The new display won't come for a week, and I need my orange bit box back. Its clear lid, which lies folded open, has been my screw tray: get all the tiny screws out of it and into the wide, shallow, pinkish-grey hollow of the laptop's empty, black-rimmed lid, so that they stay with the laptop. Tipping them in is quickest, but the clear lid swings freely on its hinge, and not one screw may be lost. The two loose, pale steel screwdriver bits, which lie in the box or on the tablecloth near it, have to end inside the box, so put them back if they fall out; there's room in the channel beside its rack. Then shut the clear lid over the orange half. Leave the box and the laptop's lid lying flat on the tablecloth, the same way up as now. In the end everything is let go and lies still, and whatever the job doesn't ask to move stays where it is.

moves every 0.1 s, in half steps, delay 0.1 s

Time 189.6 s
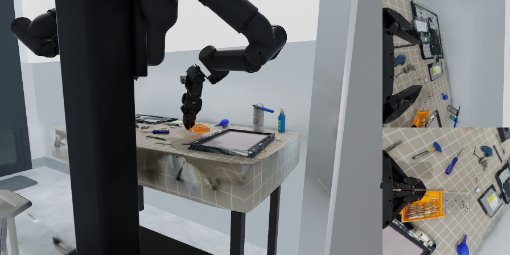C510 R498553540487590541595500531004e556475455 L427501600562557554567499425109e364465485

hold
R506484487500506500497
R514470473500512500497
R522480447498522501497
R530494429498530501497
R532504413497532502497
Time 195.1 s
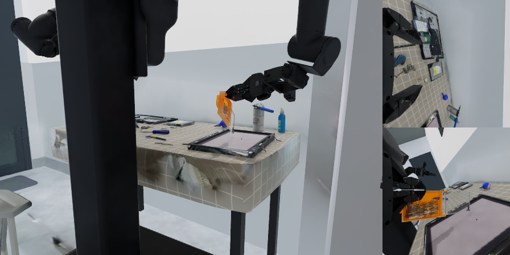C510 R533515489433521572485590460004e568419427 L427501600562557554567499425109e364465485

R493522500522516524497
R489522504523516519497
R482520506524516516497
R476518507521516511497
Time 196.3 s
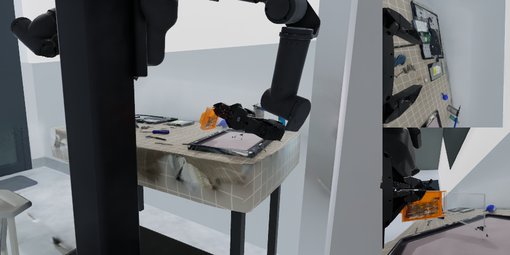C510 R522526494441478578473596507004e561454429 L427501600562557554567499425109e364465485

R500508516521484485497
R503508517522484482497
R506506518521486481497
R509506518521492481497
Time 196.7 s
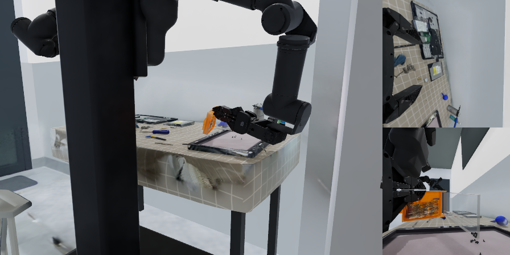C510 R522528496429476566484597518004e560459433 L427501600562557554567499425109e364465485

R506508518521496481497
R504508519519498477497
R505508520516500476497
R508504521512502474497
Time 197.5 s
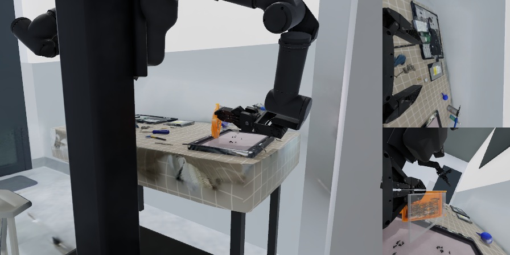C510 R525532505422492562520591537004e562456433 L427501600562557554567499425109e364465485

R510498524505506469497
R504498514503502482497
R498496504
hold
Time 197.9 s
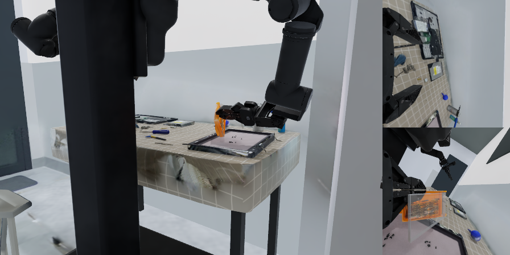C510 R527532508423503564536585538004e564450430 L427501600562557554567499425109e364465485

hold
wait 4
R494492513497500490497
R487484524493498481497
R472480540490496471497
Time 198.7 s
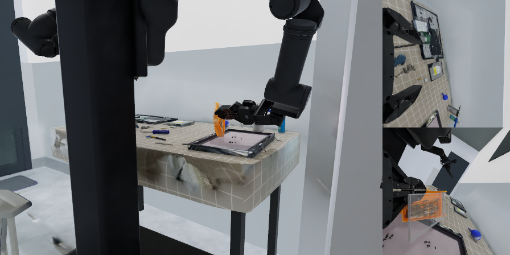C510 R525532510424509564540584536004e565448430 L427501600562557554567499425109e364465485

R463486555487496463497
R454488560489494462497
R453496558488494461497
R452504556490496459497
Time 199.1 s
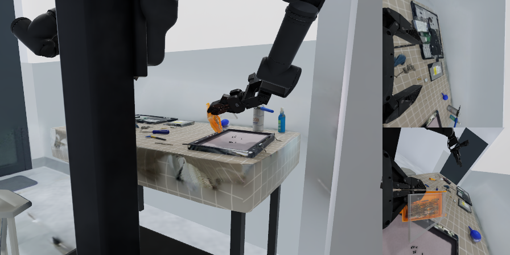C510 R517532521430541559565571528004e568439430 L427501600562557554567499425109e364465485

R450508557491494461497
R449516558491494461497
R448516561493496460497
R449520558493496460497
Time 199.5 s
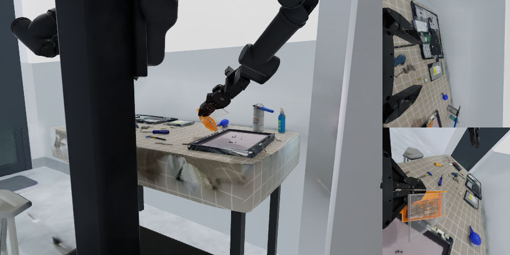C510 R510537530443563553581553524004e568442433 L427501600562557554567499425109e364465485

R447524555493494460497
R447530555494496462497
R446534553495496461497
R447548543494496462497
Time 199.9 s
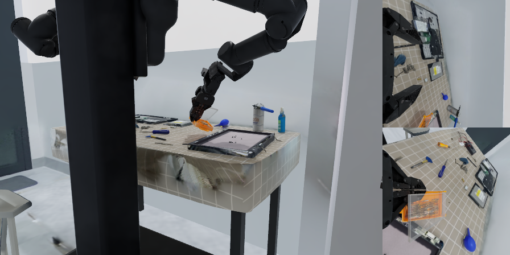C510 R502545540466581547594526522004e565459445 L427501600562557554567499425109e364465485

R450556537492496463497
R464550521493496469497
R472538512496496477497
R489528504497498488497
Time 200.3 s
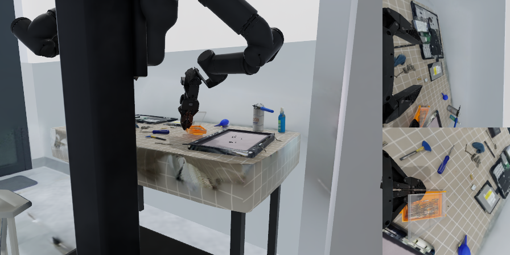C510 R494555545487590543597503523004e555476461 L427501600562557554567499425109e364465485

R492520502
R500516500
R499512498
R496510498
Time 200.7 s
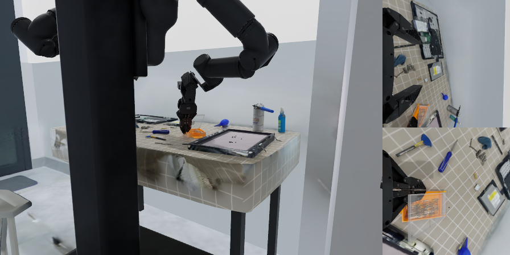C510 R494559546490590542597499524004e552479463 L427501600562557554567499425109e364465485

R497508499
R497504499
hold
hold
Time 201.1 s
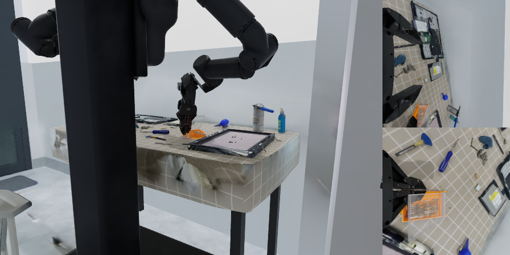C510 R494560546490590542597500524004e552479463 L427501600562557554567499425109e364465485

hold
R497500499500500500514
R499500498500500500511
R501492497500500500508
R501486495
R503482486
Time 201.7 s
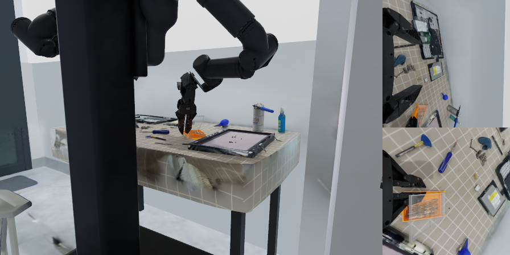C510 R493558545490590542597500524013e553479462 L427501600562557554567499425109e364465485

R508482479
R509492469
R512500465
R511502463
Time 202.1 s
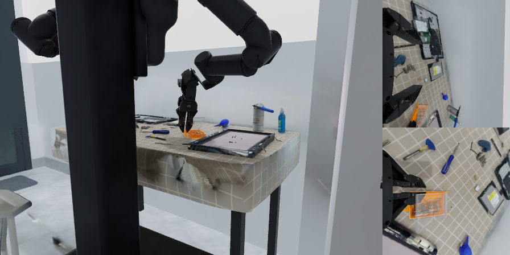C510 R495556541490590543597499524013e555476459 L427501600562557554567499425109e364465485

R507502461
R507502461
R509502460
R509502460
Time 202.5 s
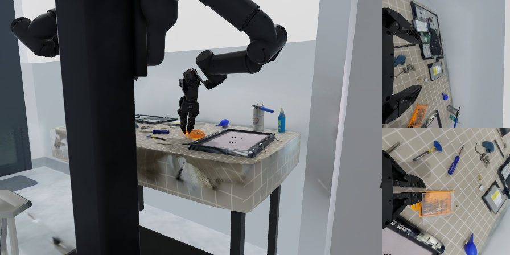C510 R496556535490590543597499524013e557474453 L427501600562557554567499425109e364465485

R509502460
R507488461
R510474462
R506456471498500501527
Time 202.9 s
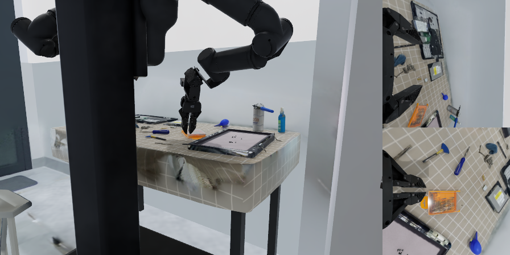C510 R498554527490590542597500524013e560469447 L427501600562557554567499425109e364465485

R507446480498500501527
R507454491500498500520
R508464498501500497507
R507482500
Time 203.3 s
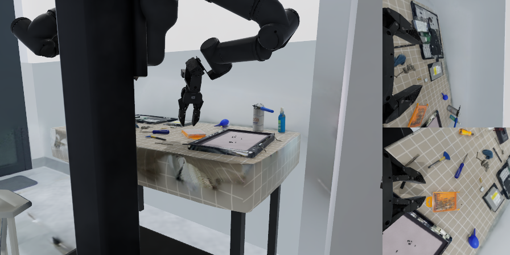C510 R498545524489591541597501524039e562465445 L427501600562557554567499425109e364465485

R504494502
R504500500
R504500500
R504500500
R504500500
hold
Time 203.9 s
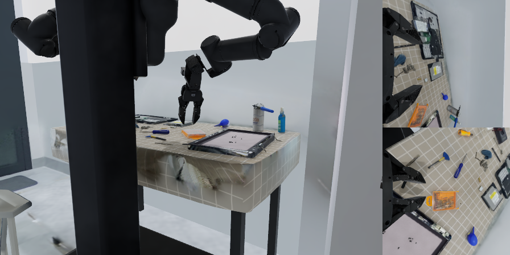C510 R499544524490590541597500524039e562464445 L427501600562557554567499425109e364465485

hold
hold
hold
hold
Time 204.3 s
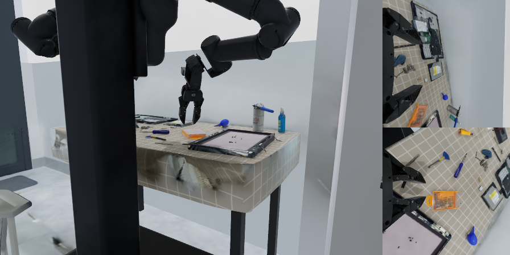C510 R499544524490590541597500524039e562464445 L427501600562557554567499425109e364465485

hold
hold
hold
hold
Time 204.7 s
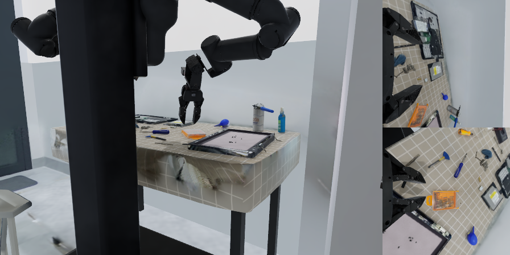C510 R499544524490591541597500524039e562464445 L427501600562557554567499425109e364465485

hold
hold
hold
hold
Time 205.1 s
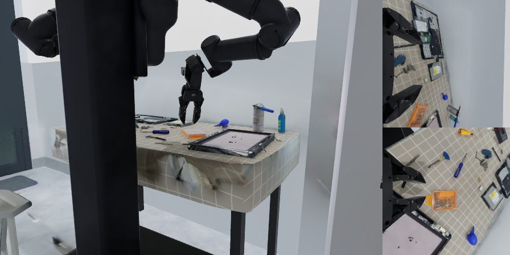C510 R499544524490591541597500524039e562464445 L427501600562557554567499425109e364465485

done
